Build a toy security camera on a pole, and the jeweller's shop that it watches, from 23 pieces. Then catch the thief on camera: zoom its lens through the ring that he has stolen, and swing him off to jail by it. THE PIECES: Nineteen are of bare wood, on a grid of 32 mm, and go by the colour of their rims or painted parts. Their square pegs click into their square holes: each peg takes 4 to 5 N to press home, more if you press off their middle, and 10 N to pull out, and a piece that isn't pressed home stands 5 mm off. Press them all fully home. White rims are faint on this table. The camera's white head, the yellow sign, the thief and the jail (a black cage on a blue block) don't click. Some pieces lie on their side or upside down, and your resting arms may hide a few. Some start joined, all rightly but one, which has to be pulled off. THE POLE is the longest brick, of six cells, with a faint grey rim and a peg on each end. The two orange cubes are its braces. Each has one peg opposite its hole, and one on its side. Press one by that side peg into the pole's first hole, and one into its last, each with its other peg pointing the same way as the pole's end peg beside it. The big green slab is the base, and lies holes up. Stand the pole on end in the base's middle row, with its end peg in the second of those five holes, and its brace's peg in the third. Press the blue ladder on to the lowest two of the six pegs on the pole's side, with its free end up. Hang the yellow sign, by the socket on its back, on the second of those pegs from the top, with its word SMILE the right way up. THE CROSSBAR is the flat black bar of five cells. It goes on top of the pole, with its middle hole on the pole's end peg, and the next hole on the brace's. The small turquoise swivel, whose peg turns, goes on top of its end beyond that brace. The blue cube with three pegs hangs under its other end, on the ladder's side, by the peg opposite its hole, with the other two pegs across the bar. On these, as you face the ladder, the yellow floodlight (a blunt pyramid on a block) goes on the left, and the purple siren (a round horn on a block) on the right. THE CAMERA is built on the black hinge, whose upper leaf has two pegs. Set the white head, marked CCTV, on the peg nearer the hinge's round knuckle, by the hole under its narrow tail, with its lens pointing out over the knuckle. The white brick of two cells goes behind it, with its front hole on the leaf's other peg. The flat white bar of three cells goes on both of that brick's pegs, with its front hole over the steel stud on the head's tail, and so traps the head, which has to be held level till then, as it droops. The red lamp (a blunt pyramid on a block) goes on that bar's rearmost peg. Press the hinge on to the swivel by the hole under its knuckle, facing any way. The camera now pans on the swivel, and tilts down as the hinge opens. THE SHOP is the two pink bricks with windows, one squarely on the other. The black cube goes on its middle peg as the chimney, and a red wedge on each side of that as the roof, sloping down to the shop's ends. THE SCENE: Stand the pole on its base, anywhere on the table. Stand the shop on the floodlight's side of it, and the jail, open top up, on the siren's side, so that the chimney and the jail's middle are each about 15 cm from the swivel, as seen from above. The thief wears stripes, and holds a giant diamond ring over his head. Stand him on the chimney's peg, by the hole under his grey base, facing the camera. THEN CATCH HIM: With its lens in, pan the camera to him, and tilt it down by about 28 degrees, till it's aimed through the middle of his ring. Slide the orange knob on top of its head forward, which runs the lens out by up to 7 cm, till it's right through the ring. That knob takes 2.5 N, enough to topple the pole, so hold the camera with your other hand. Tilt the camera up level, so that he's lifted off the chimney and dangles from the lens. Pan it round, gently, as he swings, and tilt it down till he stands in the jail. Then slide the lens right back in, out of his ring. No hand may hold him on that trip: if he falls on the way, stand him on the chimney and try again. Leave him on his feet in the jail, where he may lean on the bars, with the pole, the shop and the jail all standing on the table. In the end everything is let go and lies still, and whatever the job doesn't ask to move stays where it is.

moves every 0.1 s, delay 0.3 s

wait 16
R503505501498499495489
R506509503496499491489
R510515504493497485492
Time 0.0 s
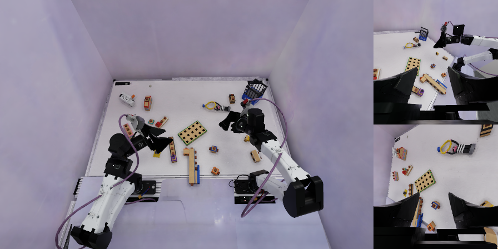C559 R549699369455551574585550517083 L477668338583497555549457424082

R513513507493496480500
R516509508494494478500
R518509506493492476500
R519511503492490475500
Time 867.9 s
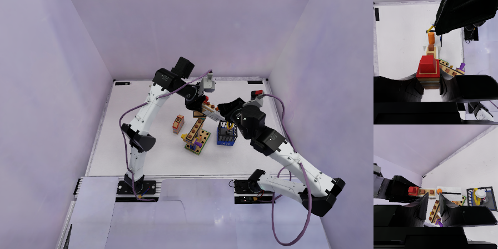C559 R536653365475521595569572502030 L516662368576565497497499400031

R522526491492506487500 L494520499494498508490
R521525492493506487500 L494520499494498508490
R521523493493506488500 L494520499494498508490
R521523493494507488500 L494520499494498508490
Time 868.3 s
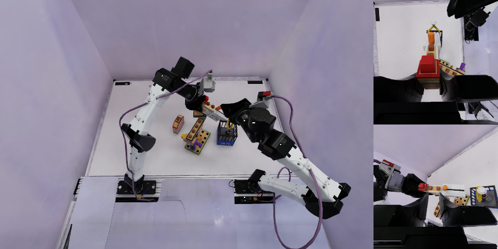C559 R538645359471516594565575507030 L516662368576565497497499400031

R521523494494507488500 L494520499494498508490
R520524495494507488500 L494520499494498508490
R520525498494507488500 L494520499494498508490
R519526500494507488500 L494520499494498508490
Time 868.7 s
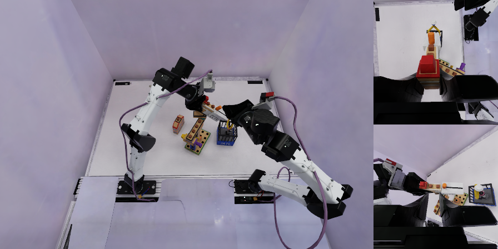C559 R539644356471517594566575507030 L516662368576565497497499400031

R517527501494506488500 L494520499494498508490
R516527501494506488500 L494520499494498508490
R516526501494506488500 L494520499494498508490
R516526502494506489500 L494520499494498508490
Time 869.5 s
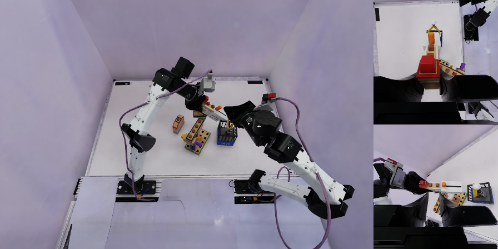C559 R540644354472518594566575506030 L516662368576565497497499400031

R515526502495506488500 L494520499494498508490
R515526502494506488500 L494520499494498508490
R515526502494506489500 L494520499494498508490
R515526502494506489500 L494520499494498508490
R515526502495506488500 L494520499494498508490
R515527502495506488500 L494520499494498508490
R515527502495506488500 L494520499494498508490
R515527502494506488500 L494520499494498508490
R515527502494506488500 L494520499494498508490
R515527502494506488500 L494520499494498508490
R515527502495506488500 L494520499494498508490
R515526502495506488500 L494520499494498508490
R513525502495505489500 L494520499494498508490
R512525502495505489500 L494520499494498508490
R511524501495504489500 L494520499494498508490
R511524501495504490500 L494520499494498508490
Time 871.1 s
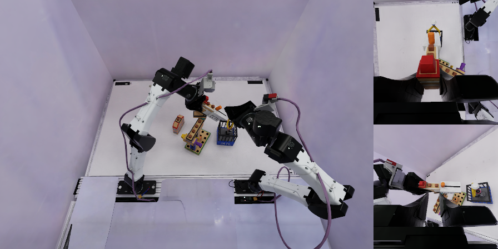C559 R541644355473518595566575504030 L516662368576565497497499400031

R511524501495504490500 L494520499494498508490
R510524501495504490500 L494520499494498508490
R510524501495504490500 L494520499494498508490
R515524504495506490500 L497510499497499504490
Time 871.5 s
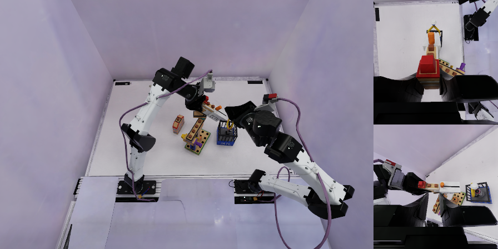C559 R541644355474519595567574504030 L516662368576565497497499400031

R518523506495507490500 L500500500500500500490
R523524509495509490500 L500500500500500500540
R526523510495511490500 L500501500500500500540
R528523511495512490500 L494501498498500501540
R528523510494512490500 L491496501500501499508
R533523512494513490500 L487490502502501497500
R536523512494515491500 L485487502503502496500
R542523513494517491500 L481483505504502494500
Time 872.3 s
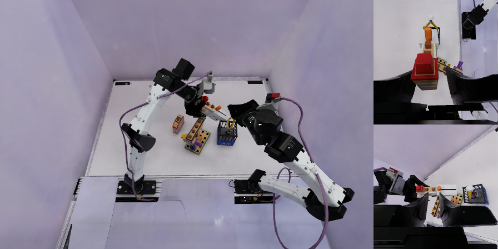C559 R545644357480518596567574500030 L514664366573568493497493400072

R545523513494518491500 L478479505506502493500
R547523512493519492500 L475475506508502492500
R545523509493518492500 L473472506511503491500
R537523505493515492500 L472469505513503490500
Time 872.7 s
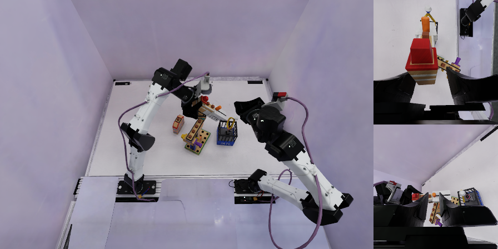C559 R554644361493519598566574491030 L510666365571570490499488401074

R531523503492512492500 L474469504514503490500
R526523501492510492500 L478471503514503490500
R523523501492509493500 L484473504513504491500
R518523499492507493500 L488476504512504492500
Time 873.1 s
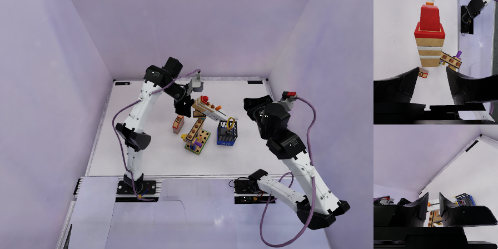C559 R564644365507518598564574482030 L501664367572569492500488401074

R515523499492505493500 L491478505512503492500
R513523498492505493500 L491478505512503492500
R513523498492505493500 L491477505512503492500
R511523498492504493500 L491476505513502492500
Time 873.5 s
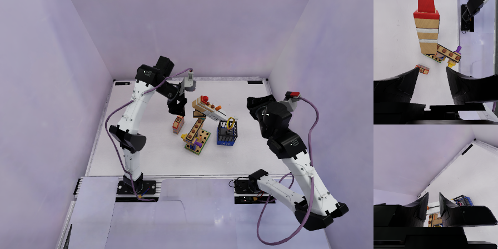C559 R567644366511518598564574479030 L496662367573568493499491400074

R511523498492504493500 L491477504512502492500
R511523498492504493500 L494478502512502492500
R511523498492504493500 L497477503512502492500
R511523498492504493500 L499479504512503493500
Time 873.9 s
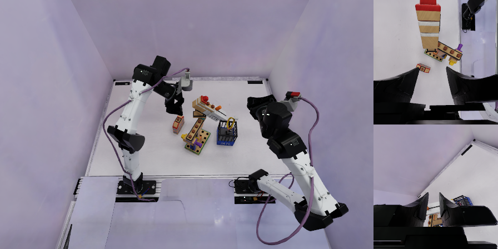C559 R567644366512518598563574478030 L493662367574567494499493400074

R511522498492504493500 L501479507512503493500
R509519498493503494500 L501480507511502493500
R506515499495502495500 L501480507511502493500
R504511500497501496500 L501480507510502493500
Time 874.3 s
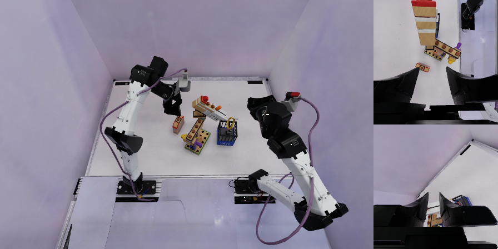C559 R568645366513520597564573477030 L492661366574567495499493400074

R503509500498501497500 L501480507510502493500
R503508500498501497500 L501480507511502493500
R502507500498501498500 L501480507511502493500
R502506500498501498500 L501480507511501493500
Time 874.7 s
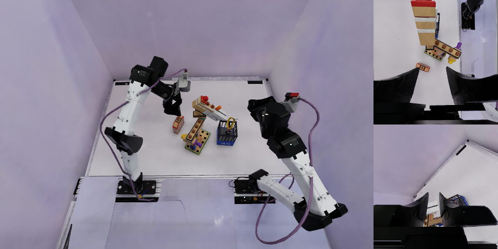C559 R570648365515523596566570473030 L492661366574567495498494400074

R502506500498501498500 L501480507510501493500
R502506500 L501480507510501493500
R502506500 L501480507510501493500
R501506500 L501480507510502493500
R501506500 L501480507510501493500
R501506500 L501481507510501493500
R501506500 L502482506510501494500
R501506500 L501483505510502494500
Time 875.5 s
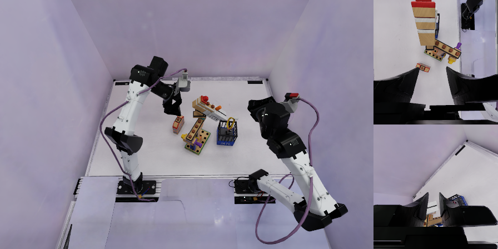C559 R570649365516523596566570472030 L492661366575566495498494400074

R501505500 L501483504509501495500
R501505500 L501484504508501495500
R501503500 L500485504508501495500
R500503501 L500485504508501495500
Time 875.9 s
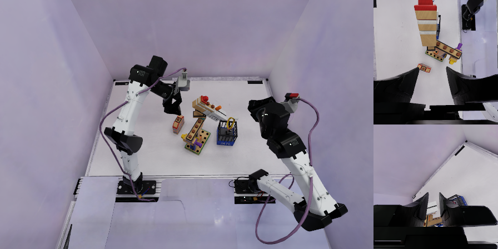C559 R570649365517523596566570472030 L492660367575566496498496400074

R500502500 L501485504508501495500
R500502500 L500485504508501495500
R500502500 L500485504508501495500
L500485504508501495500
L500485504508501495500
L500485504508501495500
L500486503507501496500
L501490502505501497500
L502495502503501499500
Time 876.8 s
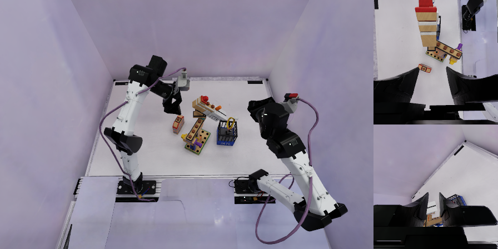C559 R570650365517524596566569471030 L492660367576565496498497400074

L502498503
L502498503
L502499502
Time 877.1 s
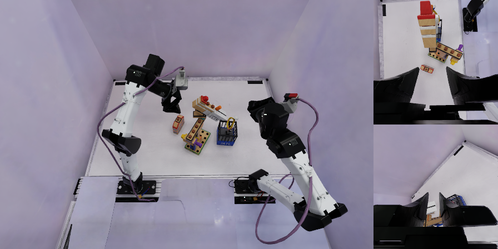C559 R570650365517524595567568471030 L492657368578563499497502400074

done
